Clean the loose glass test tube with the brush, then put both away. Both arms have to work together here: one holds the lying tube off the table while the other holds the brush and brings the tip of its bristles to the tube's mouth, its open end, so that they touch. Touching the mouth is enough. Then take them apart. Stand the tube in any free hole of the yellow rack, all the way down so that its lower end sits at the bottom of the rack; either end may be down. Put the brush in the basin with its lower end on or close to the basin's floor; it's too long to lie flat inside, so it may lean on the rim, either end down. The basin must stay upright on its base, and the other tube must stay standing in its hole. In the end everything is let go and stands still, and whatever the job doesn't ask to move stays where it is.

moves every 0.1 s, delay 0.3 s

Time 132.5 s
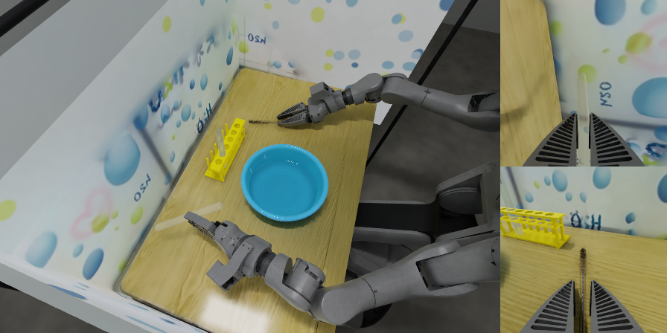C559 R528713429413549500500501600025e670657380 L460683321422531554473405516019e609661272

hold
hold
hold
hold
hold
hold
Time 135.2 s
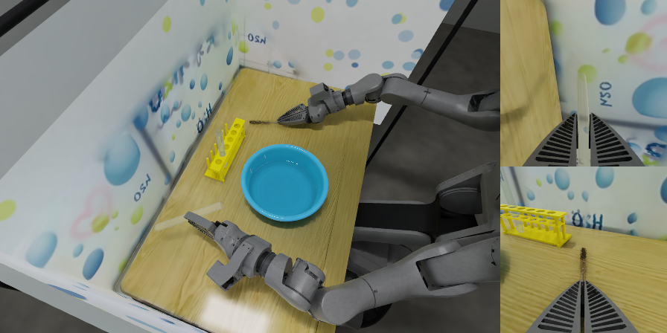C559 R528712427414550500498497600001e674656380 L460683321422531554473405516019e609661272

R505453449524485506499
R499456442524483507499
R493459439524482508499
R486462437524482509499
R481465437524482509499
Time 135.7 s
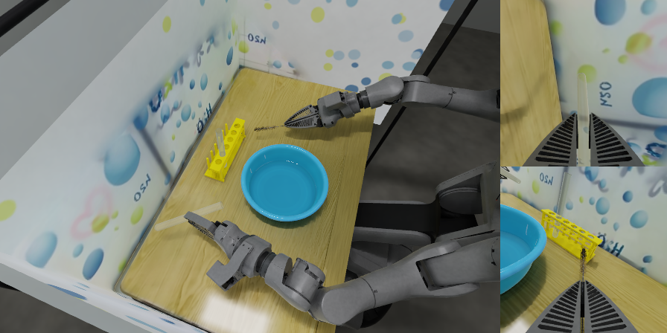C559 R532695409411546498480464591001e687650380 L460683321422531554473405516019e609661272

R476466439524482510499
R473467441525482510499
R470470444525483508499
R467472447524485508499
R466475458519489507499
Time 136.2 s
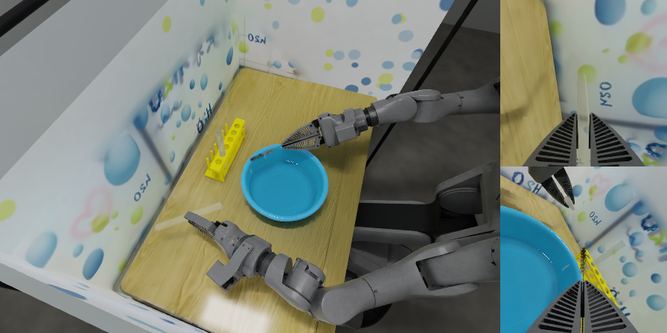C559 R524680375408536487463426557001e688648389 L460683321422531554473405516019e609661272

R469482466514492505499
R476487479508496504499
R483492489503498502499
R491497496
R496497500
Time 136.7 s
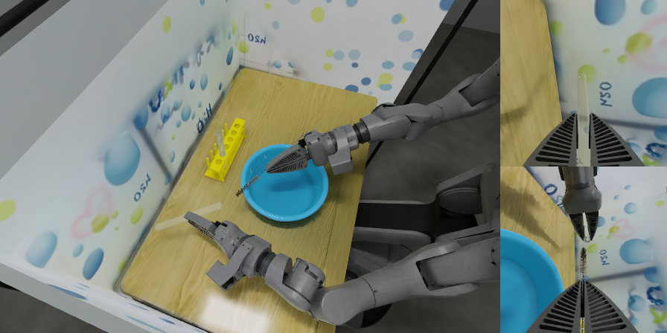C559 R510671349408533478463409518001e671656394 L460683321422531554473405516019e609661272

R499498500
R499498500
R499498500
R499498500
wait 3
R494501495500500500505
R489502491
R491502494
R492501497
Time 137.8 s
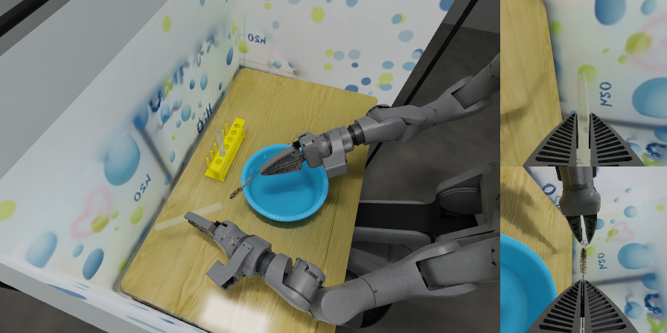C559 R507671347408533477463409518001e666657393 L460683321422531554473405516019e609661272

R493502496
R493502496
R494501497
R495501497
R495501497
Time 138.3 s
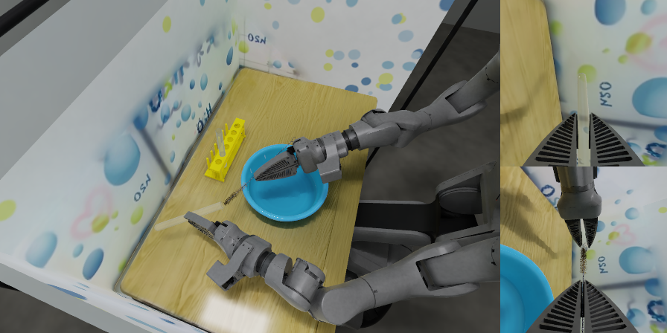C559 R504671344408533477463409517001e662659391 L460683321422531554473405516019e609661272

R496502497
R496501497
R497501498
R498500499
hold
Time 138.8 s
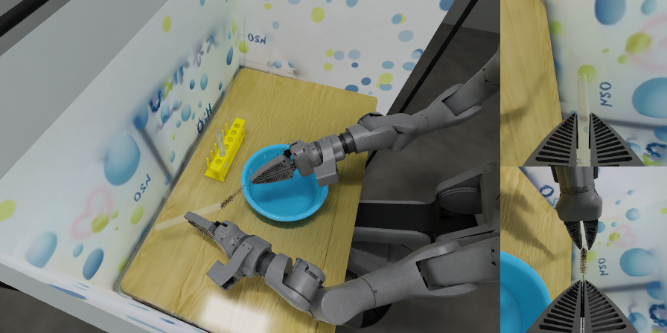C559 R501672342408533477463409517001e660659389 L460683321422531554473405516019e609661272

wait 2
R504500503500500500490
R507500507
R519502518498502497499 L501498503502501499490e500500487
R528505525495502493499 L503496505504501498490e500499484
R541514530490504485499 L509493509510501494490
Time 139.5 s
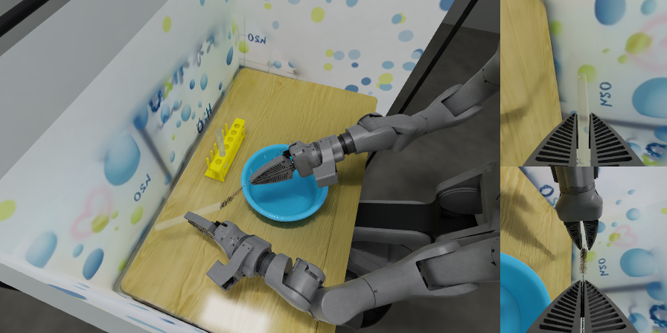C559 R502672343408533478463409517001e662659390 L460683321422531554473405516019e609661272

R550520533487506480499 L513485519516502492490
R549529523483508476499 L516475532522504490490e501500504
R544538514482508473499 L517467541527505487490e500500504
R528541505483508476499 L515471543527504484490
R515542498485508479499e482508481 L512470547527504483490
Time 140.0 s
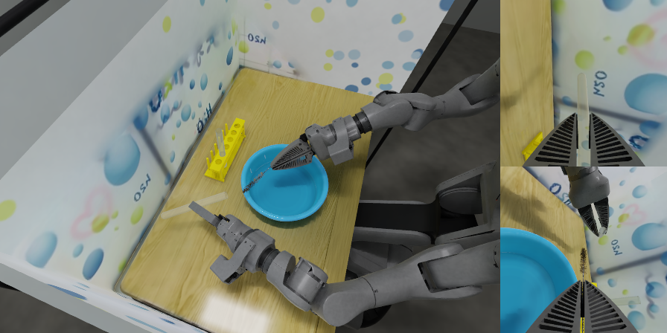C559 R521680357418553477442427537001e670656393 L465672331427523564465407493019e609661272

R505537496490506485499e480507485 L509465555527504482490e494499521
R498528496493504491499 L506465559526504480490e492498519
R498518496496502495499 L505476558521503477490
R498510498 L505479562518503475490
R499504499 L509485565512502474490e489492532
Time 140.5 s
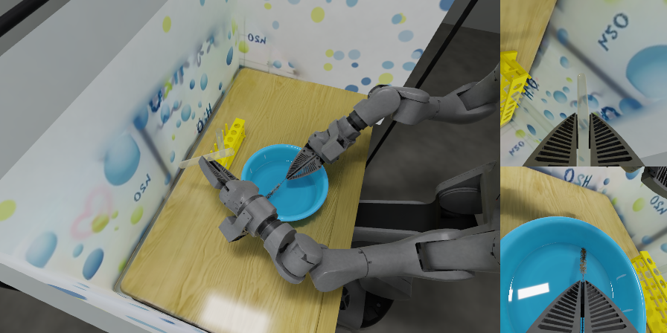C559 R530698357435571472429457556001e666658388 L472657354437510577439432460019e608660280

Re499500508 L513495564506501473490e484494519
Re499499509 L519514552497499473490
L524525546491498474490
L527525537490499477490e473490516
L526527528488499481490e469489513
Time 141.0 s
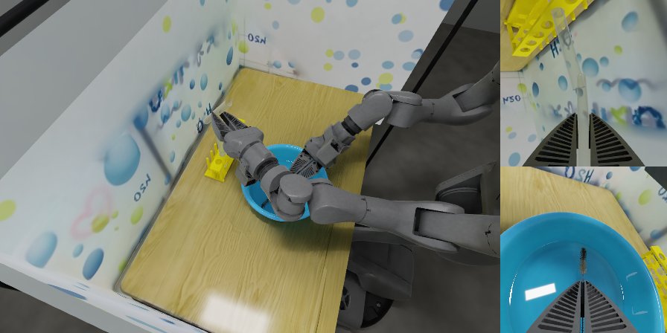C559 R529702357437572471428461558001e664659387 L479654390448525582415479452019e601656295

L518522516490499487490
L512513509493500492490
L504506504497500497490e487498498
Le492500495
L497501497
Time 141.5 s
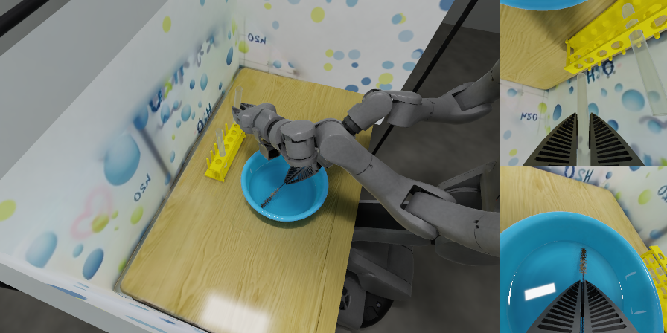C559 R529701357437572471428461558001e664659388 L491666404459553574412497453019e591652302

L498499499
L498499499
L498499499
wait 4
R500500500500500500523 L499502500500500500505
R500500500500500500523 L498505501
R500493497499500502516 L497511503498500499500
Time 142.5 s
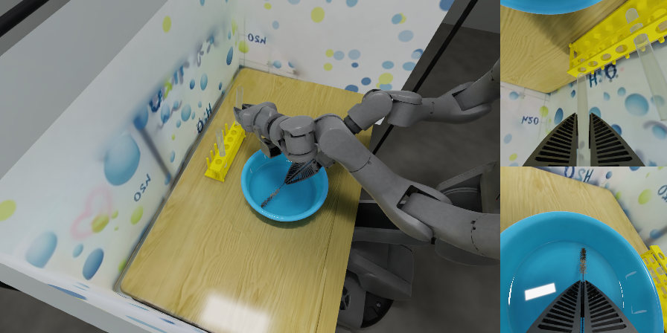C559 R529702357437572471428461558001e664659388 L492666404459553574411497454019e589652302

R500487495498500504500 L497514506496500498500e479497492
R501476497497499506500 L496512508493500497500e467491493
R500467499497499508500 L492514503490500497500
R501472500497500507500 L494513502492500497500
R502478501497500506500 L496511505493500497500
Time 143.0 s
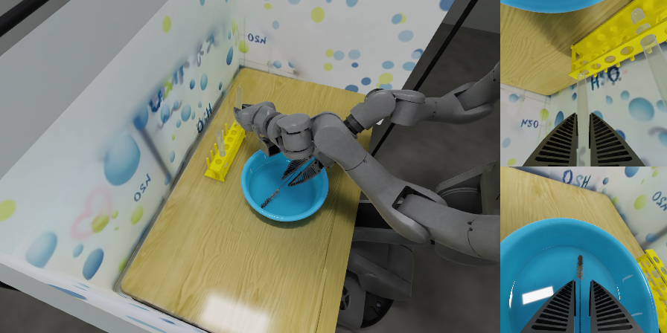C559 R529696356434568469430459559023e667658388 L491670407461557572411497454019e583650301

R501478503498499506500 L497517506492500496500e473484502
R501486501499499504500 L498510505495500498500e476488497
R501496500 L494511497
L497515497
L501517500
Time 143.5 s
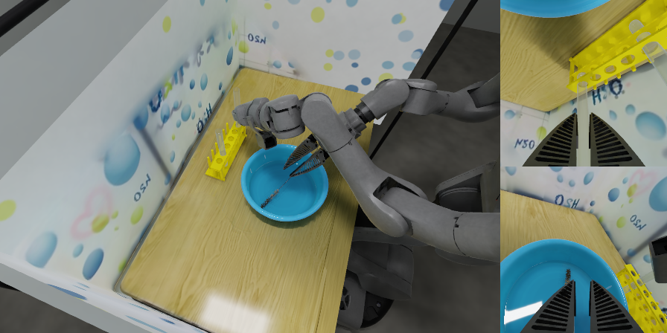C559 R529684356427559466435455561023e672656387 L490677410465568565411497455019e572645302

L502516500e498502492
L502512501e495501491
L498511496
L499507498
L501507500
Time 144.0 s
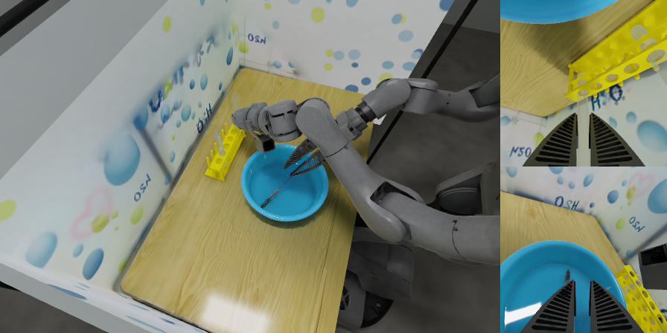C559 R529684356427559466435454561023e673656387 L489683410464568564411497454019e571645300

L502509500
L501509500e497500496
L501508500e496500495
L499505498
L500502499
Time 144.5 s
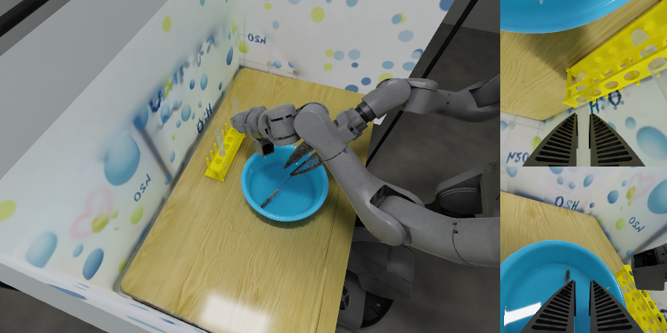C559 R529684357427559466435454560023e673656387 L489686410464568564411497454019e571646298

hold
hold
L501501500499500500520
L501501500499500500520
L499500500500500500513
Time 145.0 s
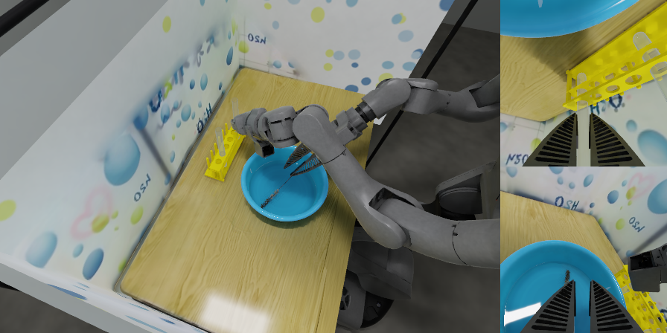C559 R529684357427559466435454560023e673656387 L489687409464568564411496454019e570646297

hold
hold
hold
hold
L501498497
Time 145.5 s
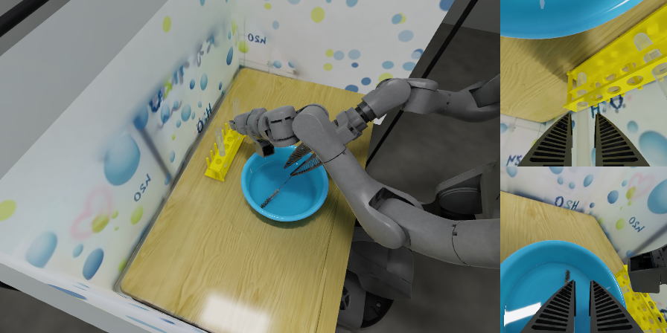C559 R529684357427559466435454561023e673656387 L489688409464569563411496454037e570646296

L503497494
L509494485501500500500
L514493478503500501500
L516491474504500502500
L518491473505500502500
L513494478504500501500
L510497485503500501500
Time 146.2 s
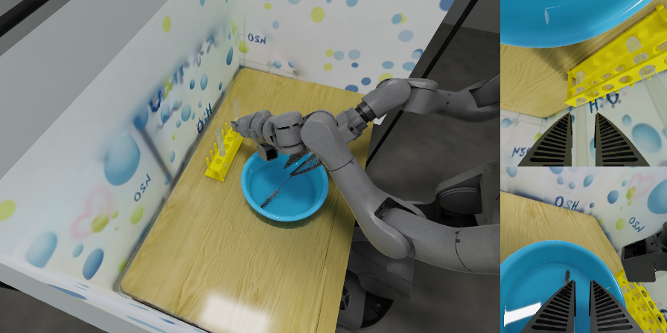C559 R529684357427559466435454561023e673656387 L492682403462564567411495454037e574650291

L506498493
L505501498
L503501500
L503501501
L502501501
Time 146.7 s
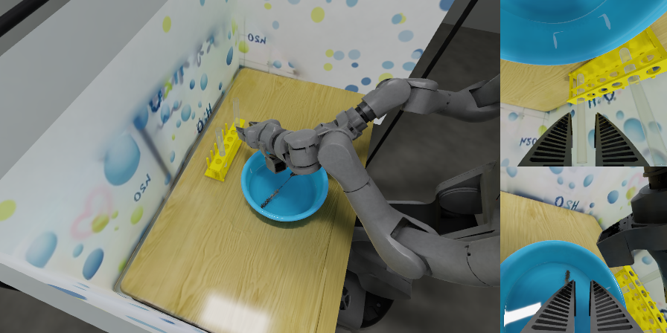C559 R529684357427559466435454561023e673656387 L495679396461561569412496453037e580654283

hold
hold
hold
hold
hold
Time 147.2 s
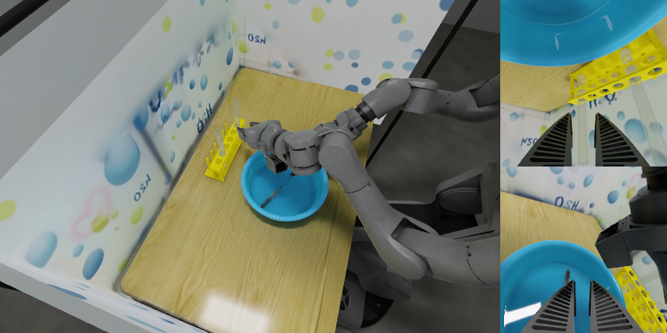C559 R529684357427559466435454561023e673656387 L496680396461561569412496454037e580654283

hold
hold
hold
hold
hold
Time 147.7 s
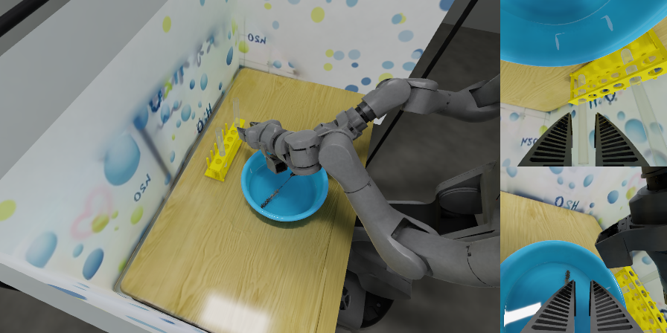C559 R529684357427559466435454561023e673656387 L496680396461561569411496454037e580654283

hold
hold
hold
hold
hold
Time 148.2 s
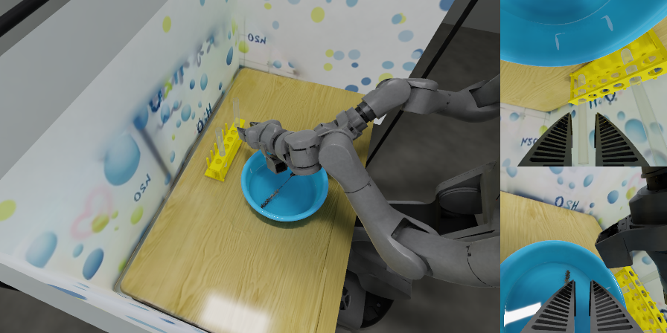C559 R529684357427559466435454561023e673656387 L496680396461561569411496454037e580654283

done
